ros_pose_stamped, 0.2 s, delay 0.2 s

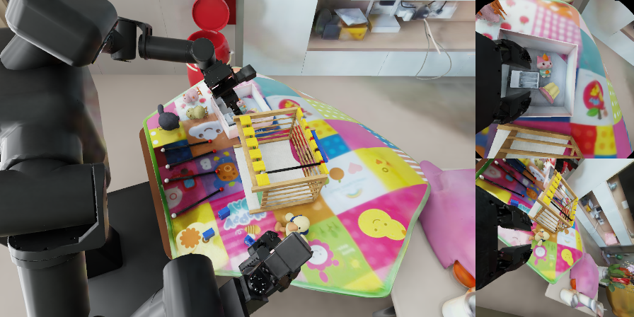R 364 -326 230, 61 37 -71, 33 -92 -19, 35. L 467 291 32, 29 9 -95, 15 -99 -5, 60. Camera 189 -481 915, 19 53 -83, 94 -34 0
right_pose: {position: {x: 0.3639, y: -0.3261, z: 0.2297}, orientation: {x: -0.915, y: -0.124, z: -0.352, w: 0.153}}
right_gripper: {position: 0.0353}
left_pose: {position: {x: 0.4675, y: 0.2908, z: 0.0323}, orientation: {x: -0.985, y: -0.071, z: -0.152, w: 0.037}}
left_gripper: {position: 0.0603}

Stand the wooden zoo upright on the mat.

right_pose: {position: {x: 0.3642, y: -0.3304, z: 0.2283}, orientation: {x: -0.931, y: -0.107, z: -0.293, w: 0.190}}
right_gripper: {position: 0.0345}
left_pose: {position: {x: 0.4712, y: 0.2879, z: 0.1181}, orientation: {x: -0.986, y: -0.060, z: -0.155, w: 0.027}}
left_gripper: {position: 0.0339}
